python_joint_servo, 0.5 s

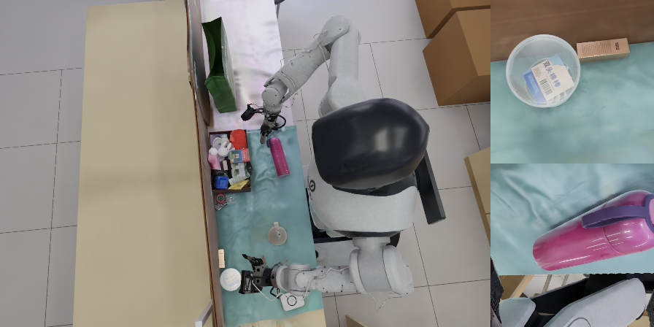R joints -162 -15 124 -116 32 20 32, 191 -336 128, 14 42 -90, -54 -73 -42, 102. L joints 116 -82 -90 -122 82 -4 -32, 363 241 190, 82 -12 -57, -14 -99 1, 120. Camera 342 167 1489, -3 -27 -96, -99 10 0
right.servo_j([-2.833, -0.258, 2.162, -2.020, 0.561, 0.354, 0.559])
right.gripper.move(0.102)
left.servo_j([2.020, -1.434, -1.565, -2.122, 1.425, -0.077, -0.552])
left.gripper.move(0.120)

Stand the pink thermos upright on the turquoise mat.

right.servo_j([-2.556, -0.394, 1.772, -2.216, 0.807, 0.692, 0.070])
right.gripper.move(0.100)
